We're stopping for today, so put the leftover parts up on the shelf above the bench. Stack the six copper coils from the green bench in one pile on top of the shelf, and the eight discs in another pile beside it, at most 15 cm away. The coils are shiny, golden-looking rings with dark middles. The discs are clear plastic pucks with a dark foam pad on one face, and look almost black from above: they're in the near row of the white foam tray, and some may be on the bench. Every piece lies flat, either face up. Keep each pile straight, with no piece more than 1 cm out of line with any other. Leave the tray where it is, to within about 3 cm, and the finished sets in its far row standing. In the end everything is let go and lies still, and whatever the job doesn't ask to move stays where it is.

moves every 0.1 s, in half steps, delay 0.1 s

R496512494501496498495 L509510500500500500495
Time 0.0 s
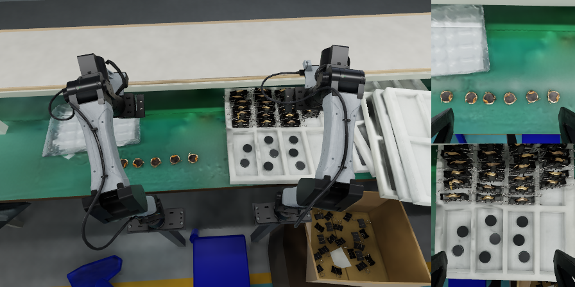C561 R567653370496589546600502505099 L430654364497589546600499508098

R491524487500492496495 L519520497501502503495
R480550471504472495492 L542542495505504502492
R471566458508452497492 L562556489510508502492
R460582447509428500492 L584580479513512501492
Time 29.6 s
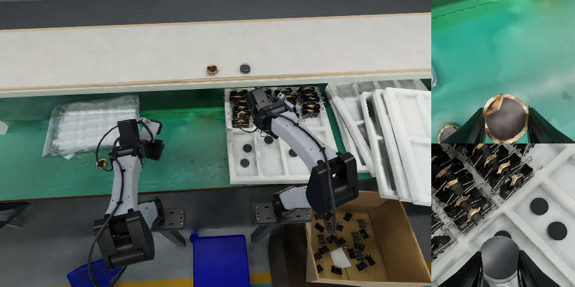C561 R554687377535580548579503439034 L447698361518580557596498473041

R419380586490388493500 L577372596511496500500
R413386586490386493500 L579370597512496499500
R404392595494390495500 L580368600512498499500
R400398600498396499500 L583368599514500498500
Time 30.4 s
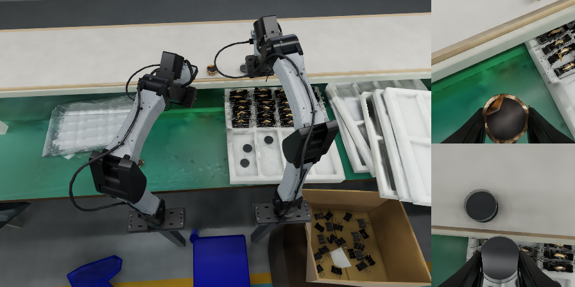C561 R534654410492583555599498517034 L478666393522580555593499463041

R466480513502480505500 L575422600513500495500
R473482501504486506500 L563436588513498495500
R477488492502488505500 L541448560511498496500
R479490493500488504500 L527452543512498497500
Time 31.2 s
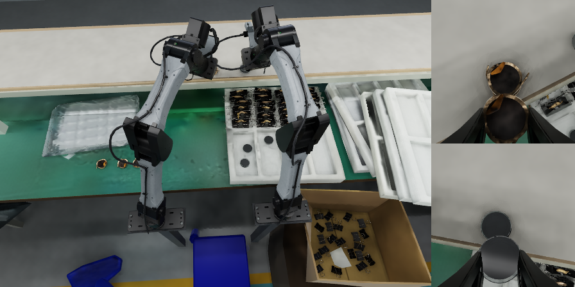C561 R530652414486582555597499526034 L493657412523580556593499463041

R491496496 L502468505510500498500
R495496496 L502468505510500498500
R499498497 L502472505508500497500
L501486503
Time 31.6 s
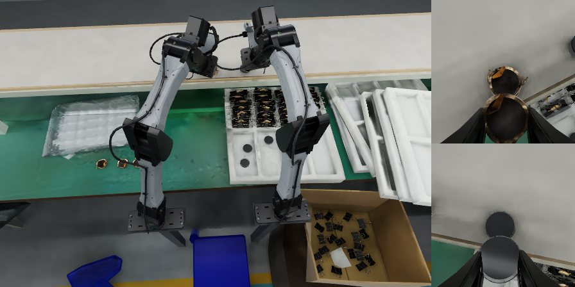C561 R529652414484582555596500527034 L493654412524578558593500463041

R500498496 L502494501
R501498494
R500496496
R500496496
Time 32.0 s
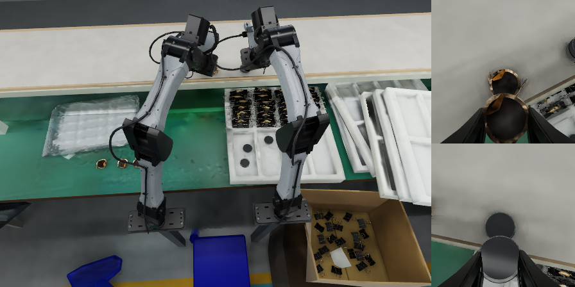C561 R529652414484582555596500527034 L493653412524577559593500463041

R500496496
R501496498
hold
hold
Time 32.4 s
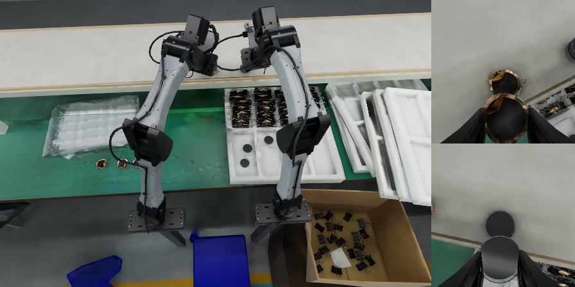C561 R529652414484582555596500527034 L493653413524577559593500463041

hold
R497506507 L504506506
R494510513 L505514513
R491524525 L510528526
R490538537 L514538537
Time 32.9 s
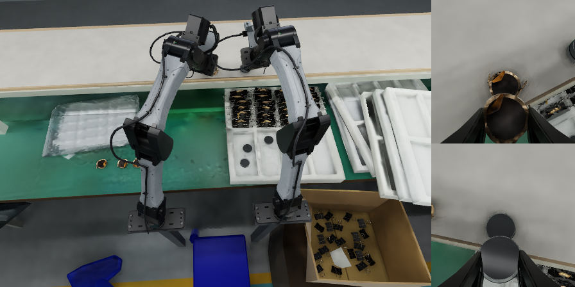C561 R529651415484581556596500527034 L494654414524577559593500463041

R489550539495500498500 L515540535
R489562539491500496500 L512538532
R490558533488500497500 L508522521
R493552525490500498500 L506512516
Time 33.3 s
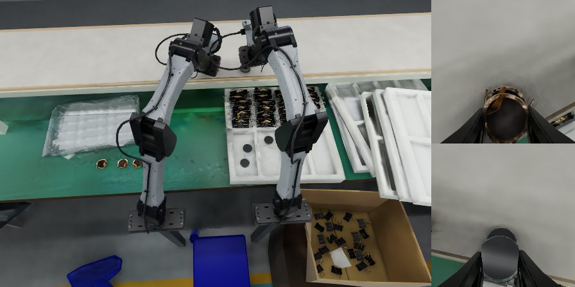C561 R527654420483580558596500528034 L496661420524578558593500463041

R496538518493500497500 L502502510
R496528514 L501498507
R498528510495500498500 L500498504
R498528510495500498500 L500500504
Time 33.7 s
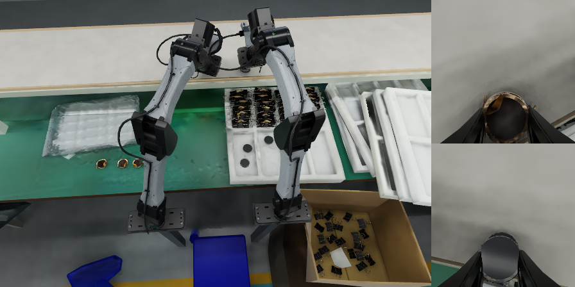C561 R527655420483581557596500528034 L496662420524578558593500463041

R498528510495500498500
R499530508493500497500
R499528508493500497514 L499502502500500500514
R499524508495500498512 L499502502500500500513
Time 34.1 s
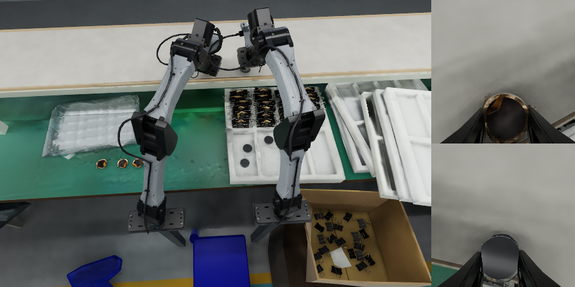C561 R527656421484581556596500528036 L497661421524577559593500463043

R500512504496500498507 L499502502500500500508
hold
hold
R503496499
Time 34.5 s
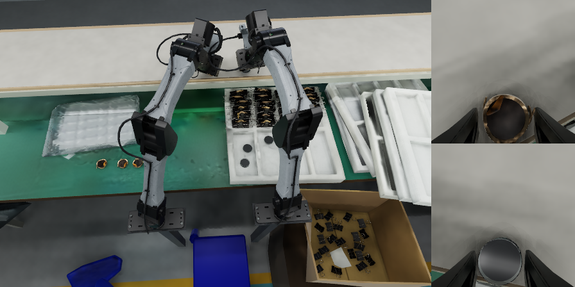C561 R527659422484582555596500528046 L497661421524577559593500463053

R503494499
R502494501
R504488491 L493496486500500500505
R507482479 L489492475500500500505
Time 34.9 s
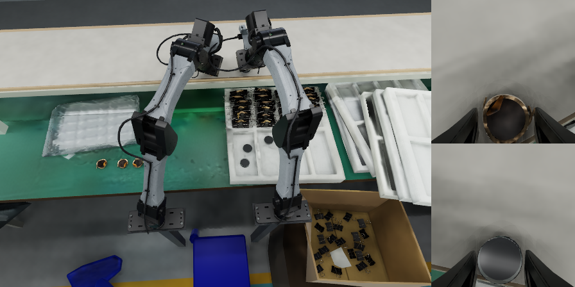C561 R527660422484583554596500528046 L497661421524577559593500463054

R520468446 L470482436
R531456413 L452452403503496499500
R561470385505502502500 L415450374507484499500
R586494372509504504500 L388468368510472498500
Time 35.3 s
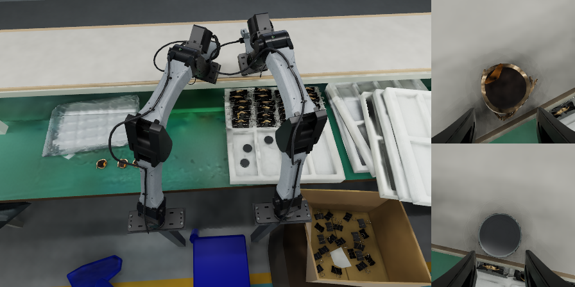C561 R529659414485584552596500528046 L493663412523579557593500463057

R602538377507506503500 L367512372505458498500
R608570388504506502500 L356546387503448499500
R600594396499504502500 L356572395500440500500
R596604401499502502500 L357584398497436501500
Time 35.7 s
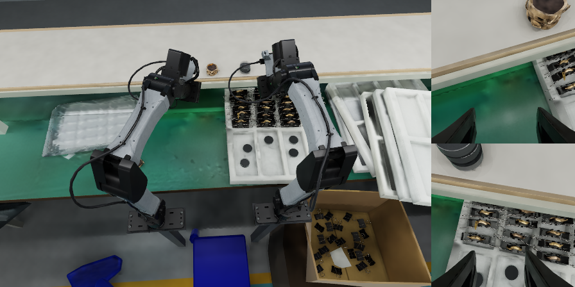C561 R546665395488582556597498523046 L475665392513577563598500480057

R592602403503500503500 L357586400500432500500
R589602404503498503500 L357586403502428501500
R585602405503496503500 L357586403504428502500
R580606407505494504500 L357588403504428502500
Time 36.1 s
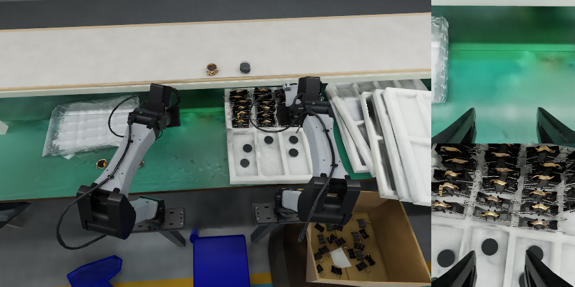C561 R564683379492583556599499517046 L453680376492577563599500513057

R568610417505492504500 L360592402504432502500
R558614425506490505500 L365594401502436501500
R535606443506488505500 L382610407499442502500
R516596459507486503500 L399624417499450502500
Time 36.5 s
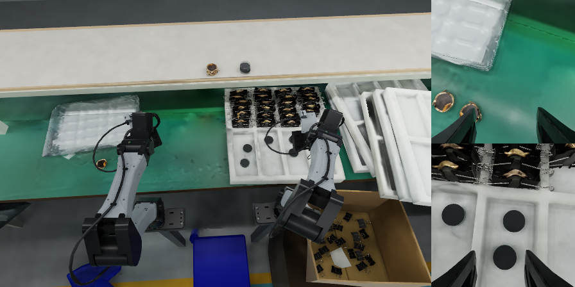C561 R579702365494583556599500512046 L431696361470576558588499547057

R496570479507486503500 L434626437497462501500
R490554484504490506500 L462620452496472500500
R487532490504494506500 L484592468496484500500
R489518491504498506500 L487572470493488501500
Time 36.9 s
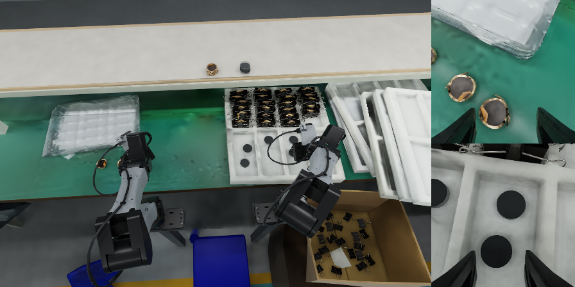C561 R582713362491582557599499517046 L421714355460575553579498562057

R489510491502498505500 L489540475495490502500
R491510491502500505500 L490522478495492502500
R492508494502500505500 L491512481497492501500
R492508494502500505500 L492510483497494501500
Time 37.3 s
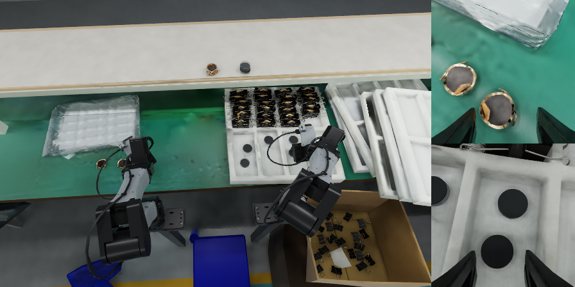C561 R581714362491582557598499518046 L421720353459576551577500563057

R494506495 L492510483497494501500
R495502496 L492510483497494501500
L494508484
L496504489
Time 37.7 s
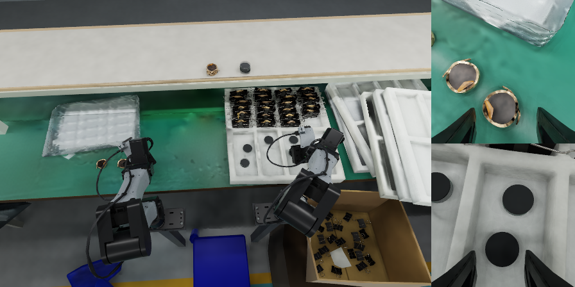C561 R580715361489581557598501518046 L420721352458576549576500564057

L498500495
hold
hold
hold
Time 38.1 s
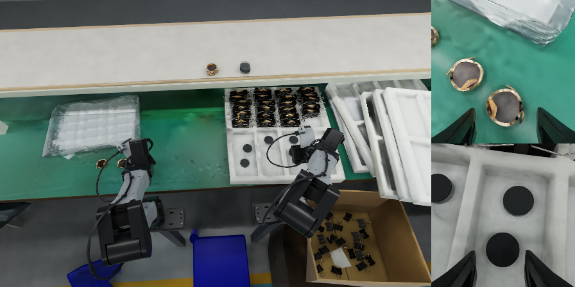C561 R580715361489581558598501518046 L420721351457576549576500565057

R499508506 L497510503
R499518513 L493518506
R498532510 L492530507
R495546502494502504500 L494538508
R491544496493500506500 L498538504496504498500
